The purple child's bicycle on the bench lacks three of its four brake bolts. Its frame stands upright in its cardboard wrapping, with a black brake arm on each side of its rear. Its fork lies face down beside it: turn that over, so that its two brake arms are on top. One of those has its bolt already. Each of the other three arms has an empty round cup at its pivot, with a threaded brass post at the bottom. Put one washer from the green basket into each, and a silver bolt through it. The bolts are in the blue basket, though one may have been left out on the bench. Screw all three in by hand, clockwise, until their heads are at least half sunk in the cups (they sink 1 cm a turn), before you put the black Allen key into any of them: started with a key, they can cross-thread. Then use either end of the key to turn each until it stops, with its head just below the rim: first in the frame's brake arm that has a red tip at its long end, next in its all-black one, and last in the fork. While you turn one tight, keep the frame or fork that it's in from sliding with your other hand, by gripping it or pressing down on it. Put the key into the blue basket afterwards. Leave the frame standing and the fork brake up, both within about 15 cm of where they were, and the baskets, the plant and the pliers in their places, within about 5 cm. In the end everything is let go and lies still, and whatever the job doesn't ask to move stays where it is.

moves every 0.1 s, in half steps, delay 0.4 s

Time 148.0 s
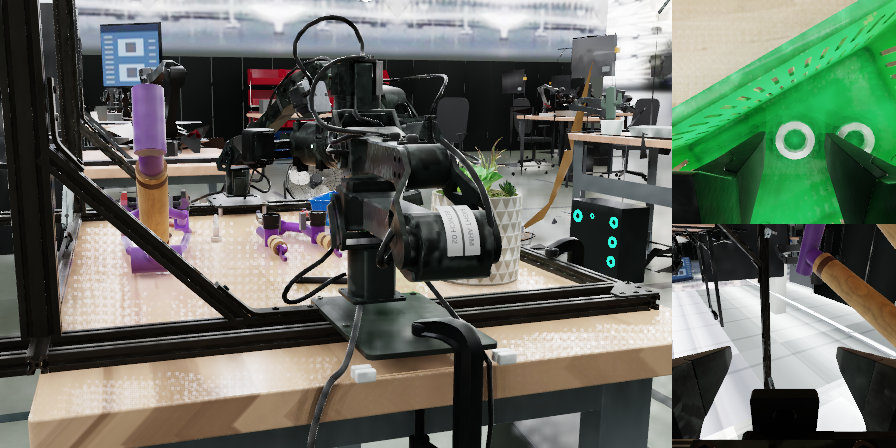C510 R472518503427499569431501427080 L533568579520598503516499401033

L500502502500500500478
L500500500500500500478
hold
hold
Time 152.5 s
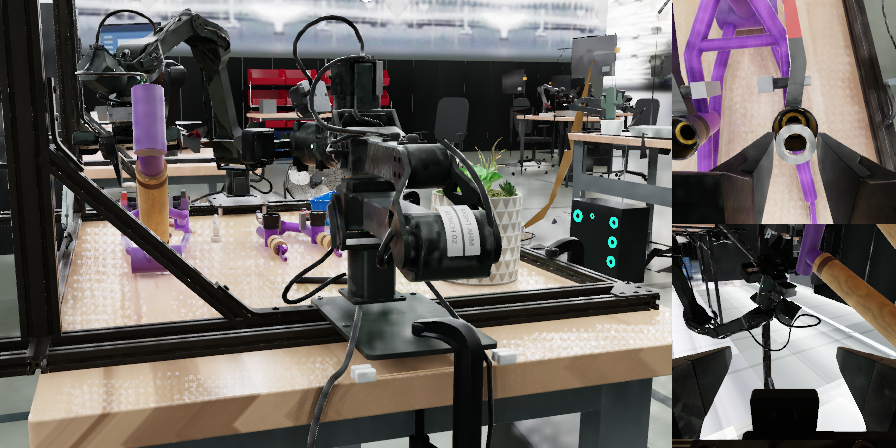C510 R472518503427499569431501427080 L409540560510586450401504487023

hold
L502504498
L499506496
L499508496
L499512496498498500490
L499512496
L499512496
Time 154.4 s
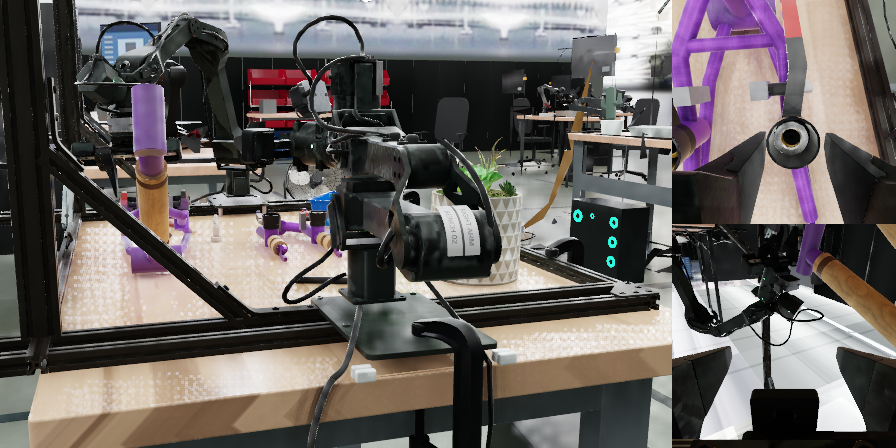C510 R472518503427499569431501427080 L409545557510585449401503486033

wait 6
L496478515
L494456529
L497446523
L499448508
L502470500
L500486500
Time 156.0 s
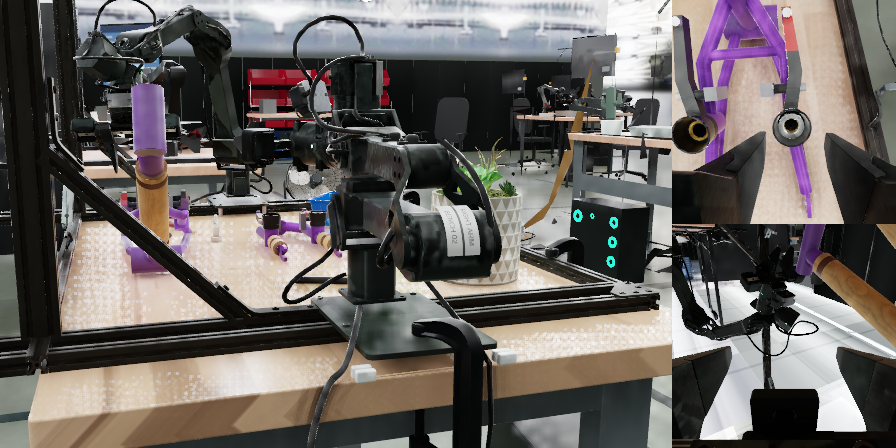C510 R472518503427499569431501427080 L408534561510585449401503486033

L560506470506492497500
L595510459510488497500
L625514453514484498500
L651518453514480500500
L676520460516478500500
L696522473516478502500
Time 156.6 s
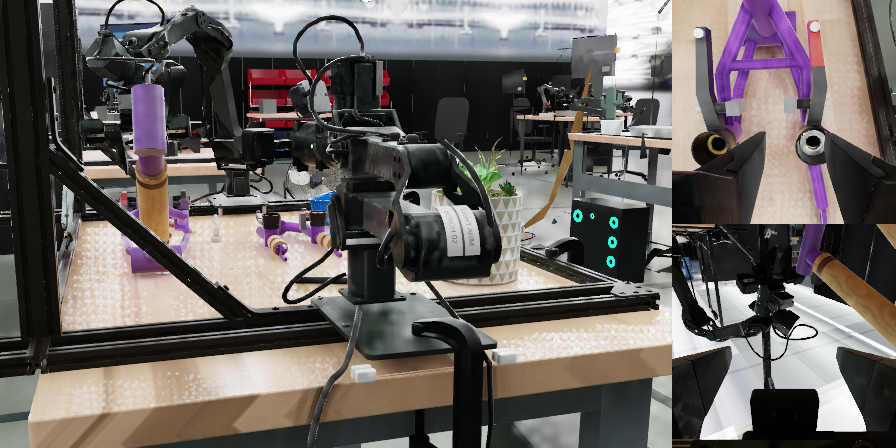C510 R472518503427499569431501427080 L416535557512586451402504483033

L709524492515478506500
L715528511513476508500
L716528531513476508500
L709528552511476509500
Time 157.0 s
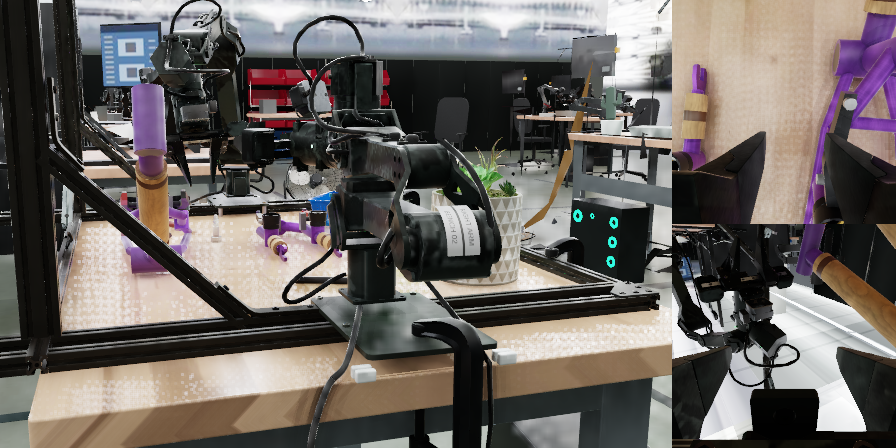C510 R472518503427499569431501427080 L453540547519592465406507468033

L693528568507478509500
L672526575505480509500
L646524577503482510500
L612518569503486508500
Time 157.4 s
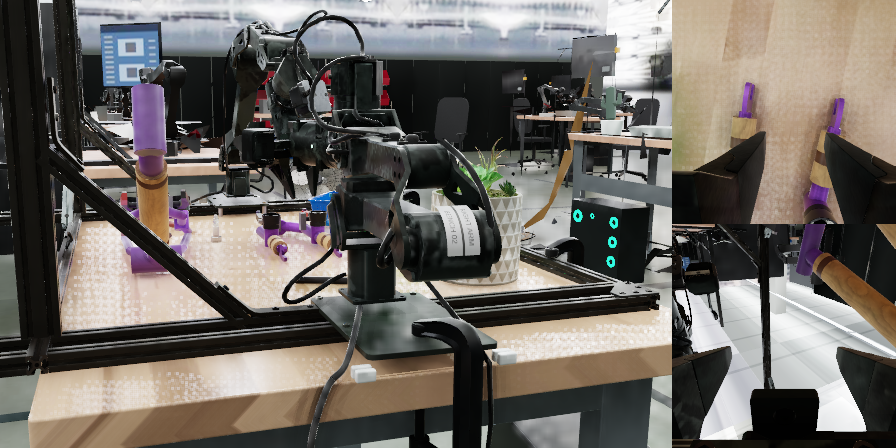C510 R472518503427499569431501427080 L491545552518595475411505454033

L581514558501490506500
L547508536501496504500
L518504514
hold
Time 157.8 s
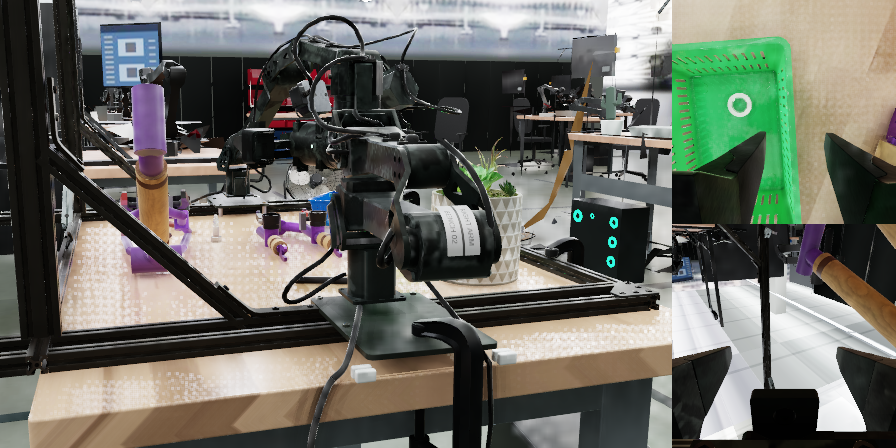C510 R472518503427499569431501427080 L524550567515597481418501442033

hold
hold
hold
hold
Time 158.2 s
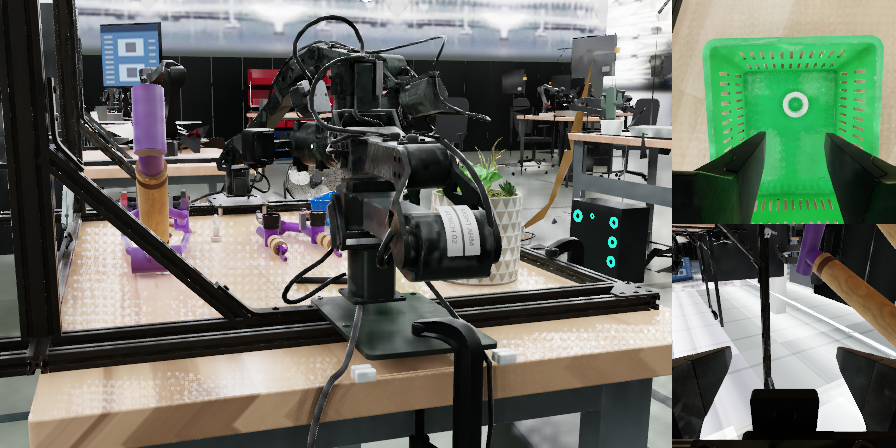C510 R472518503427499569431501427080 L532552573513597482420499440033

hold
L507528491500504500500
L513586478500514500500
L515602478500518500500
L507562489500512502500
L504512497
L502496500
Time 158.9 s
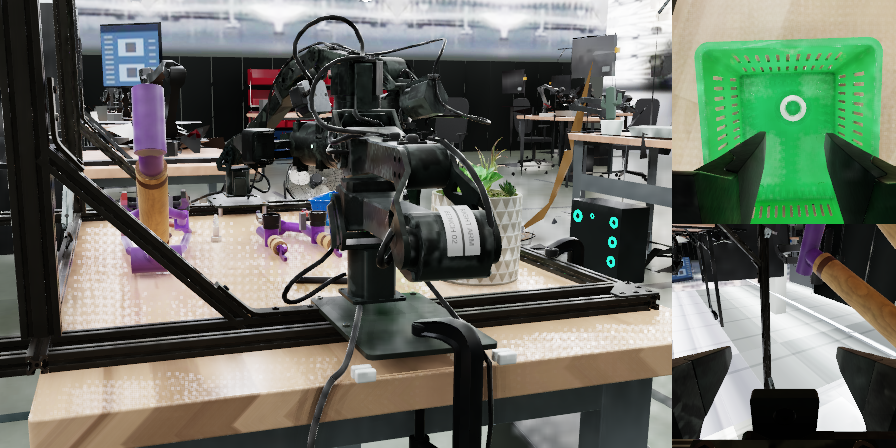C510 R472518503427499569431501427080 L533558571512597481418499443033

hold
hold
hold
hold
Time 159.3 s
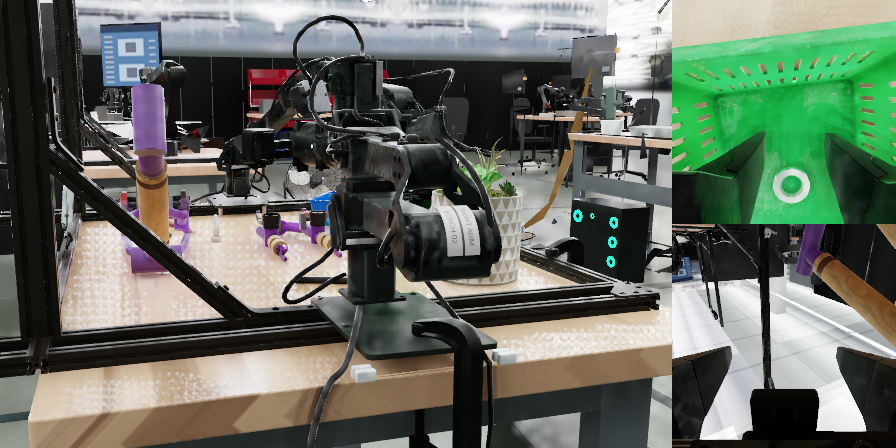C510 R472518503427499569431501427080 L534566570510597480415498448033

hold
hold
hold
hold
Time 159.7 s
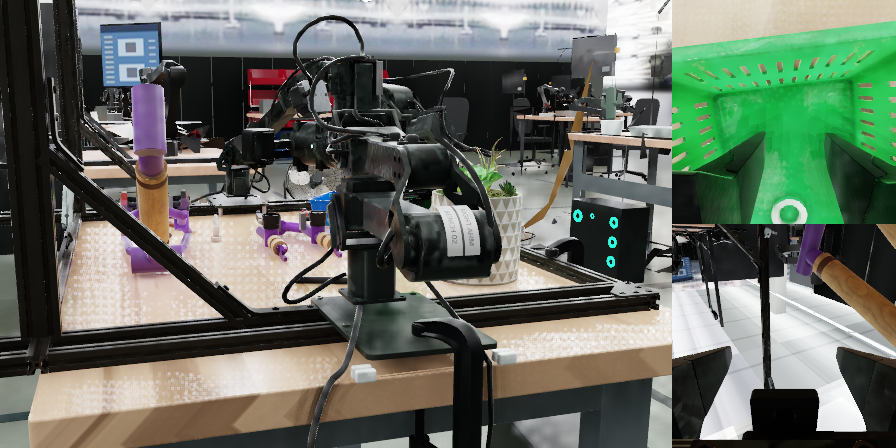C510 R472518503427499569431501427080 L534566570510597480415498448033

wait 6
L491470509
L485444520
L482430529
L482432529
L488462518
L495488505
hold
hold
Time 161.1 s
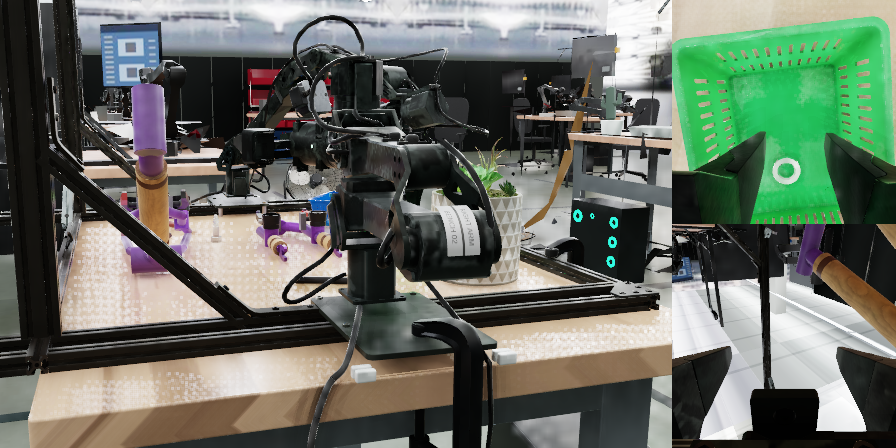C510 R472518503427499569431501427080 L532555573511597480415498447033

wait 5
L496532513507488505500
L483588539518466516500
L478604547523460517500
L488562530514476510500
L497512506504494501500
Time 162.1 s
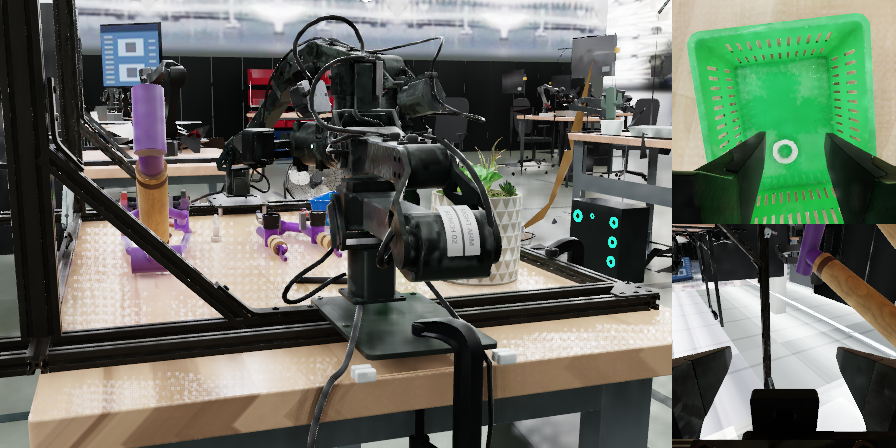C510 R472518503427499569431501427080 L530553575510598481416498446033

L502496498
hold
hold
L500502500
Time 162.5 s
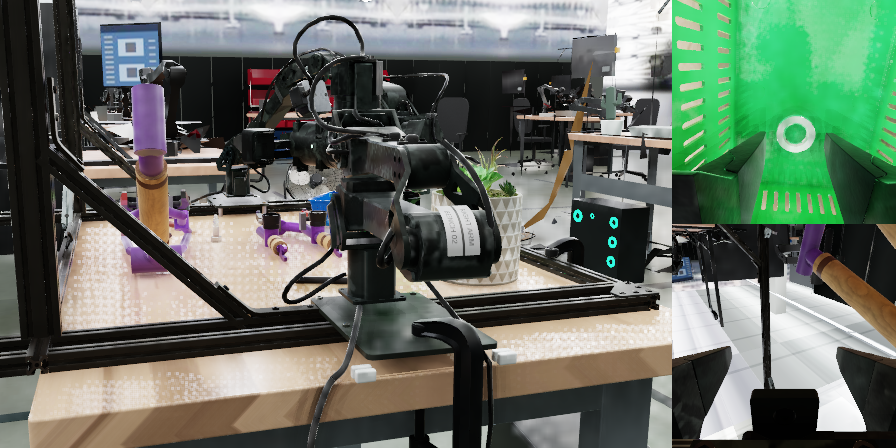C510 R472518503427499569431501427080 L527567582505600493427499431033

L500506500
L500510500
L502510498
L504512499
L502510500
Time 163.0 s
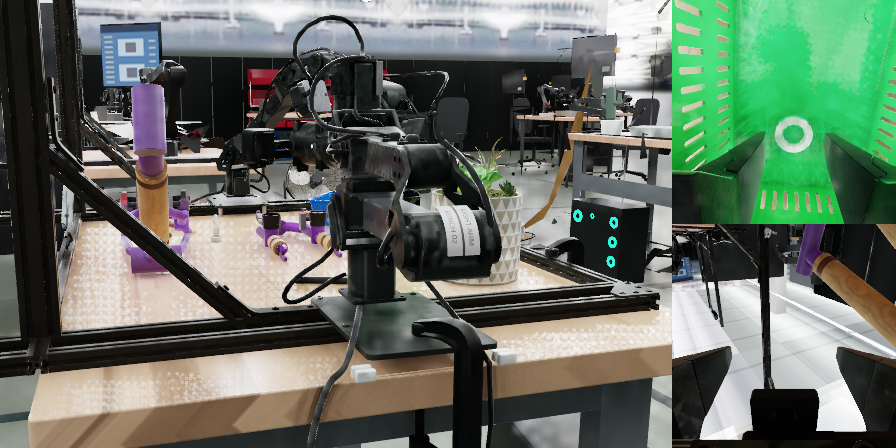C510 R472518503427499569431501427080 L527567581505600493427499432033

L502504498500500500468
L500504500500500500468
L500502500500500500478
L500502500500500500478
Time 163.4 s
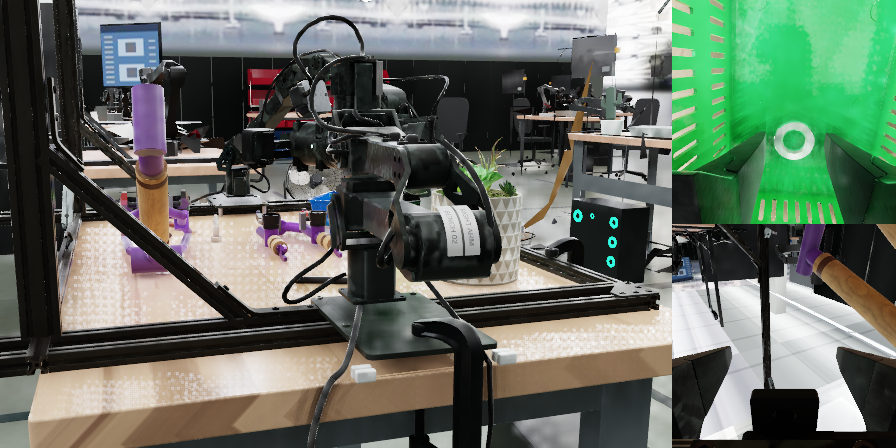C510 R472518503427499569431501427080 L528569581505600493427499432033

L500502500500500500478
hold
hold
hold
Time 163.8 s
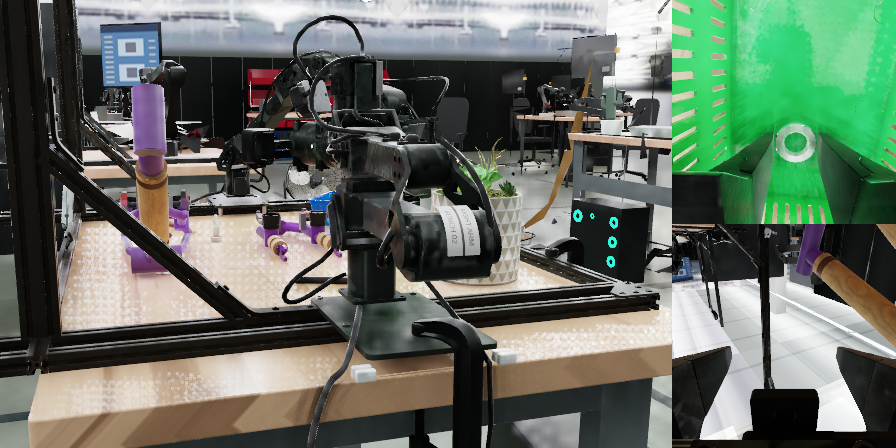C510 R472518503427499569431501427080 L528569581505600493427499432024

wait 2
L497466505
L493432507
L495408507
L493408507
L499398504486500488490
L500384502475500477490
L504372497470500470490
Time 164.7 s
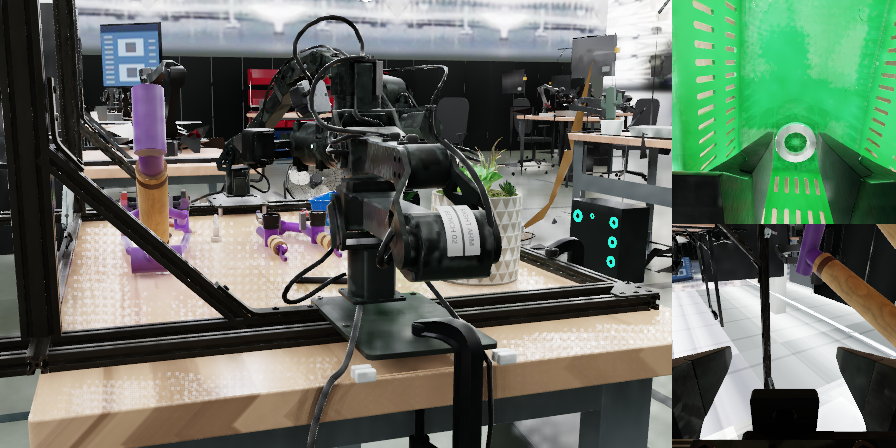C510 R472518503427499569431501427080 L527559582505600494427499432024

L500378500472500472490
L500424502482500484490
L500474500493500495490
hold
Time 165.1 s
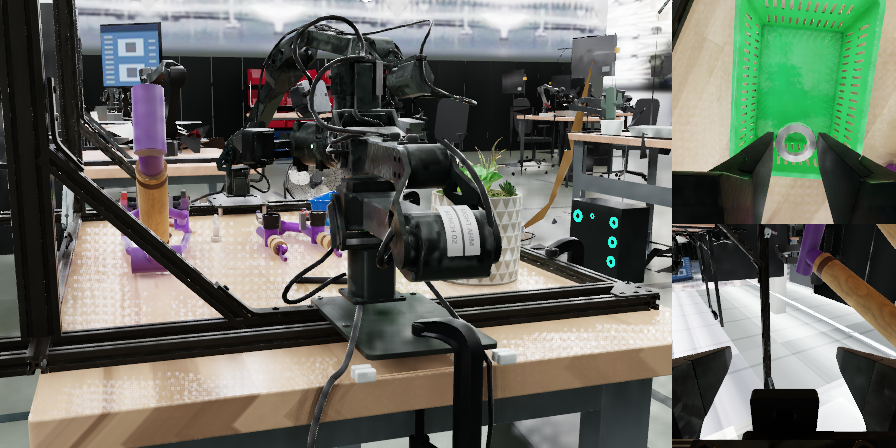C510 R472518503427499569431501427080 L527541582514598483427499432024

hold
L502496500
hold
hold
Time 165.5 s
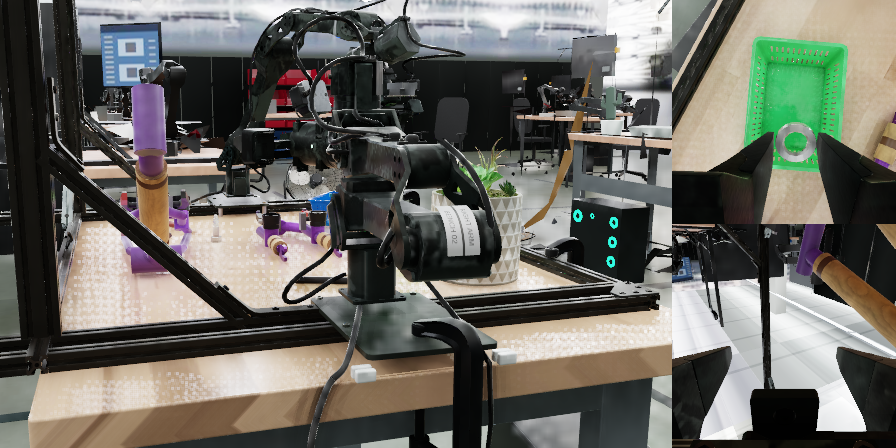C510 R472518503427499569431501427080 L527528582523594473427499432024

L491498493500502500490
L464504475502510500490
L429508451502520498490
L392514436504530497490
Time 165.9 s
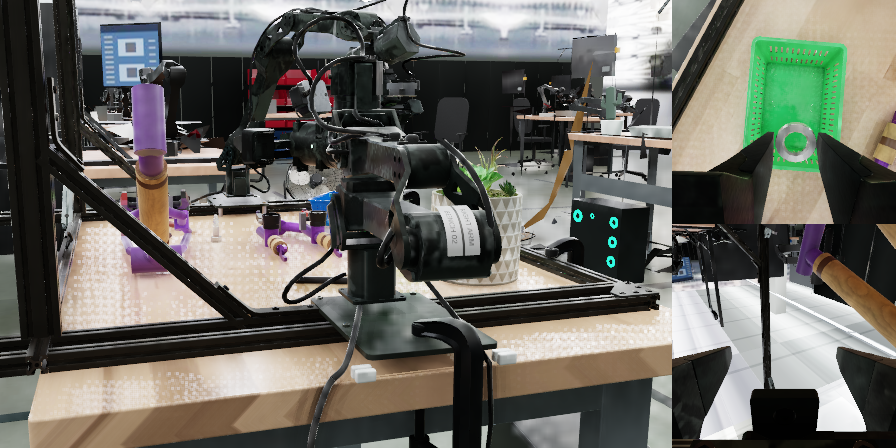C510 R472518503427499569431501427080 L527528582523593473427499432024

L361518428505536495490
L335520430505542495490
L316522438505546495490
L306524452505548493490
